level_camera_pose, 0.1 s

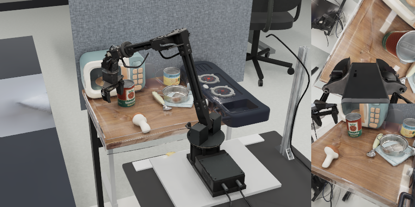R -147 641 1181, -3 99 13, 61 -8 79, 52. Camera 729, 0 50 87, 100 1 0
R463660545497599513561492579052

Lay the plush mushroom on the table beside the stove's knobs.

R470659540497599511569494572052
